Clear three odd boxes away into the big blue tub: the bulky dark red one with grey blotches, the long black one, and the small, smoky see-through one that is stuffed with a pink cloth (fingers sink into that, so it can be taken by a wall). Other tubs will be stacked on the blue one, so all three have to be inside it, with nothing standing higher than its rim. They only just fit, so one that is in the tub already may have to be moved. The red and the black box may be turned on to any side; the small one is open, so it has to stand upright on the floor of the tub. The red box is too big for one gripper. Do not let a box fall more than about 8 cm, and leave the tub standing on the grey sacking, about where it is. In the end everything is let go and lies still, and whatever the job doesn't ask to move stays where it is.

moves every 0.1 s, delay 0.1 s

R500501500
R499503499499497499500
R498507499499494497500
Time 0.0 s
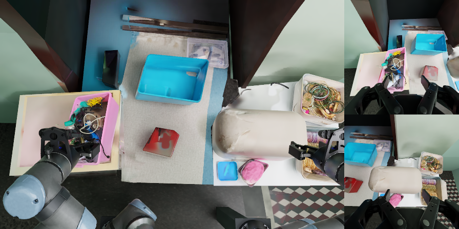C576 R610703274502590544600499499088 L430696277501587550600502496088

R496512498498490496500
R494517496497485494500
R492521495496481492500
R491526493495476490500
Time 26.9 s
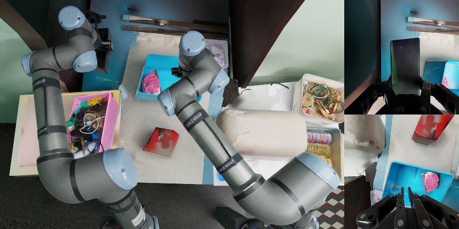C576 R518745349502600506400502495016 L425745380500599516600500498068

R472507467507518502500
R470509462508521503500
R469510457509523504500
R469511453509525505500
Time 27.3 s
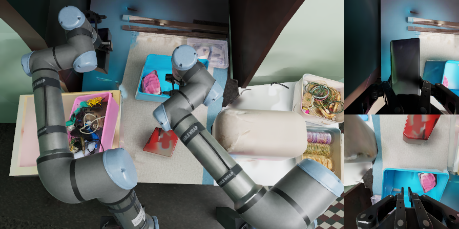C576 R511747341502599512401500511016 L425745380500599516600500498068

R469513448510527507500
R471514444510528508500
R473515441510529510500
R476516438510530511500
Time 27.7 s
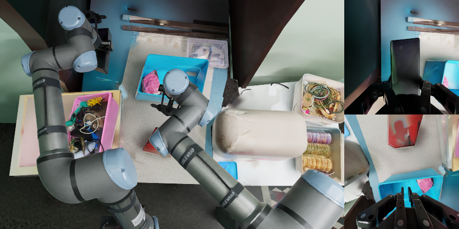C576 R504749329500598520405494532016 L425745380500599516600500498068

R479517436510531513500
R483518434510532514500
R487519433509532516500
R492519433509532517500
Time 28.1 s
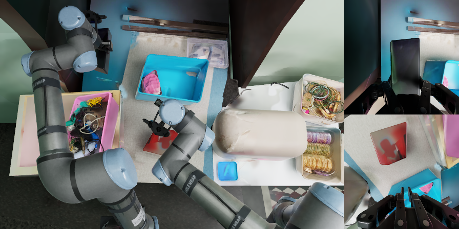C576 R499753316497596527416483551016 L425745380500599516600500498068

R496520433508531518500
R501520435507531519500
R505520437506530520500
R508519440505529521500
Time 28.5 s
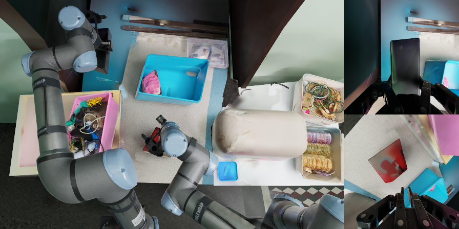C576 R498758298492593537438466571016 L425745380500599516600500498068

R511519444504527521500
R513518448503525521500
R515518452502524521500
R516517456502522520500
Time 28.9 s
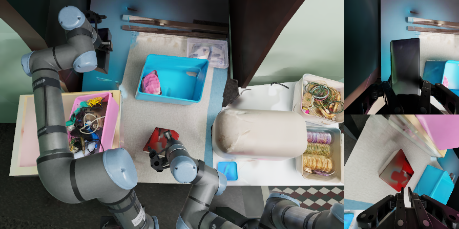C576 R500762285485589543463455581016 L425745380500599516600500498068

R517516461501520518500
R516514466500518517500
R515513471500515515500
R513511476500513513500
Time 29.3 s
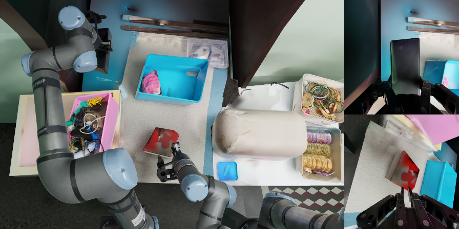C576 R504766275479586547485450585016 L425745380500599516600500498068

R511509481500510510500
R508506486500507507500
R505504491500504504500
R502502495500502502500
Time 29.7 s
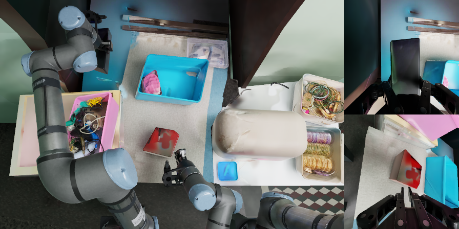C576 R507768270476584549498449586016 L425745380500599516600500498068

R500501497
hold
hold
hold
